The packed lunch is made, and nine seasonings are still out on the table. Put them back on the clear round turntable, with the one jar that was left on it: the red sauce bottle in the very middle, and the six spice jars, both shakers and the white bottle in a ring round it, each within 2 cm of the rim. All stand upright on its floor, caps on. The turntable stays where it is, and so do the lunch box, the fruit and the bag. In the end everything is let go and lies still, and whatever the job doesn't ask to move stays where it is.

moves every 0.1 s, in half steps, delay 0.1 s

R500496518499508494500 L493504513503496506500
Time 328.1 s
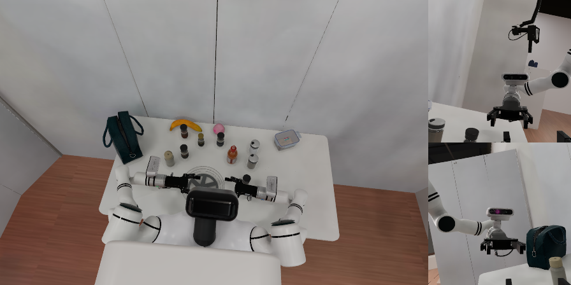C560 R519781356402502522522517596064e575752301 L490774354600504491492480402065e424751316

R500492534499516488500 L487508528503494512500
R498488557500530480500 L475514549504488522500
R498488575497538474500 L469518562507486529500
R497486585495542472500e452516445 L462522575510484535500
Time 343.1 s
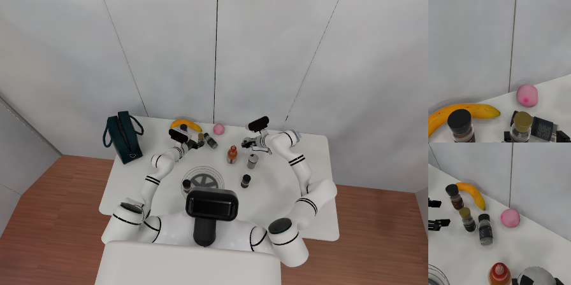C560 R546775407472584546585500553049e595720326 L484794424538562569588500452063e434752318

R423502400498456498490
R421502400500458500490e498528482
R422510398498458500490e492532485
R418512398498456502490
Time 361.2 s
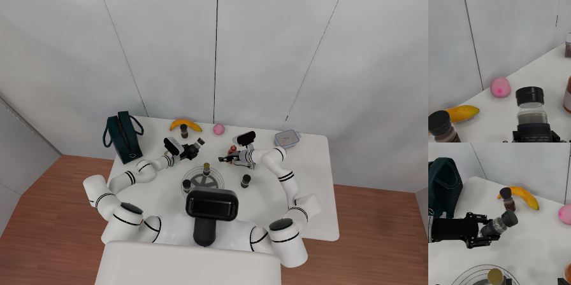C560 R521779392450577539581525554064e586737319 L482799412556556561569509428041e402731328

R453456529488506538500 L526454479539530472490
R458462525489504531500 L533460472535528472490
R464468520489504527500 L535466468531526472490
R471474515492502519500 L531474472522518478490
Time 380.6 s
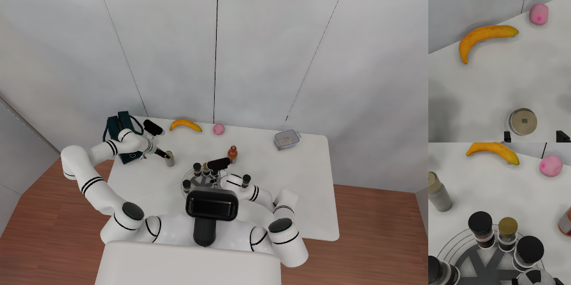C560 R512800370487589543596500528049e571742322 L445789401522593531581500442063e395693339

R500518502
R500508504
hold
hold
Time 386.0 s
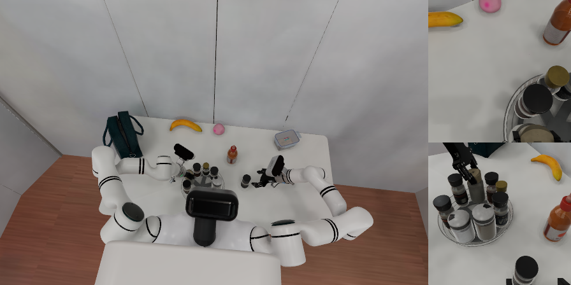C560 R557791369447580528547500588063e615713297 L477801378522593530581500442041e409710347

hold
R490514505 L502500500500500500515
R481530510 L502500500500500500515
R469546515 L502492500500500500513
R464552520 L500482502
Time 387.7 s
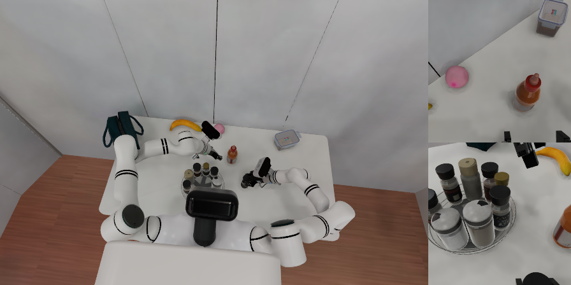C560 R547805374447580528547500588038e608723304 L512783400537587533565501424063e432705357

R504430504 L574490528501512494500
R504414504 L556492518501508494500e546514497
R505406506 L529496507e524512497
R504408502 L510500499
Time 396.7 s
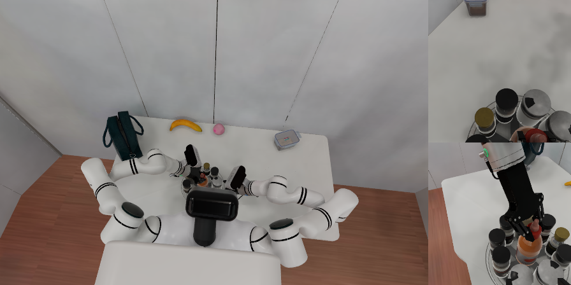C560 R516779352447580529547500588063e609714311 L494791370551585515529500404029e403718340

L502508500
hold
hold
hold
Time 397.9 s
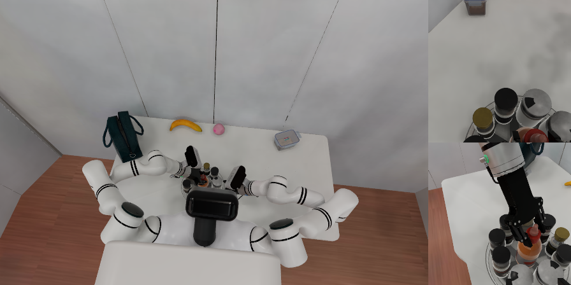C560 R516779352447580529547500588063e609714311 L495791370551585515529500404042e404720339

L498454500
L482446500
L468442500
L442452500
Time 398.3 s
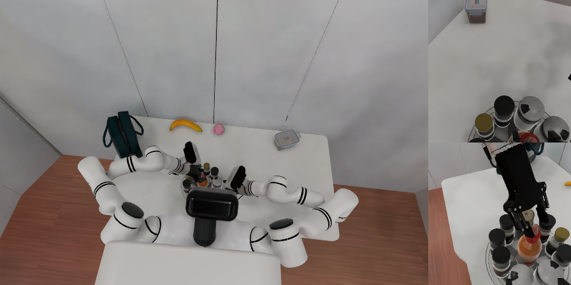C560 R516779352447580529547500588063e609714311 L494781370552584515529500404042e401714340

L427460498
L429478496498498504521e455480459
L445486498498498502521e468492465
L471498495498498500514
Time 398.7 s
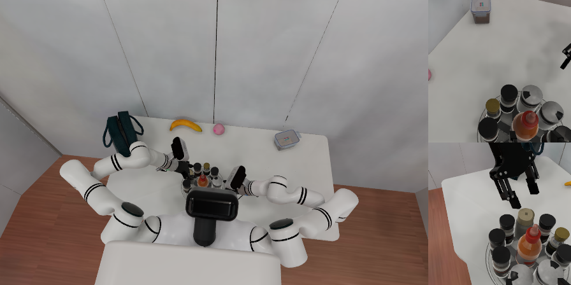C560 R516779352447580529547500588063e609714311 L482774369551584516528501404055e393708334

L486502498
hold
hold
hold
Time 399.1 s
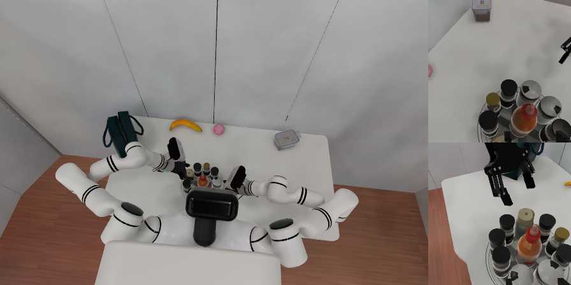C560 R516779352447580529547500588063e609714311 L480774369551585515529500404063e391708332

hold
hold
hold
hold
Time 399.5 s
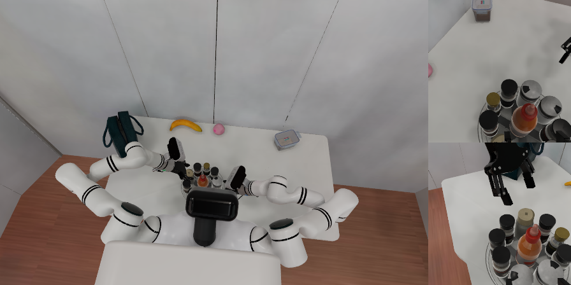C560 R516779352447580529547500588063e609714311 L480774369551585515529500404063e391708332

hold
hold
hold
hold
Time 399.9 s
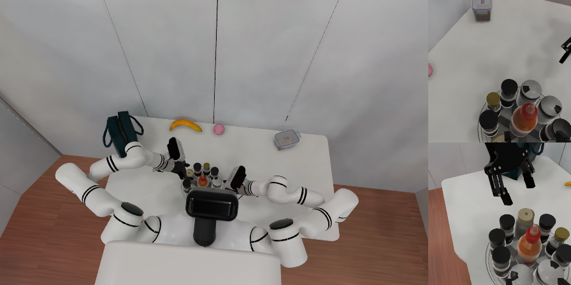C560 R516779352447580529547500588063e609714311 L480774369551585515529500404063e391708332

hold
hold
hold
hold
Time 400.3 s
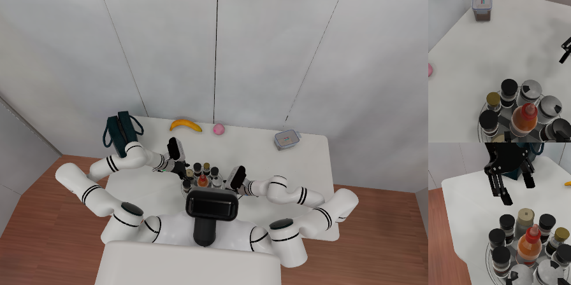C560 R516779352447580529547500588063e609714311 L480774369551585515529500404063e391708332

done
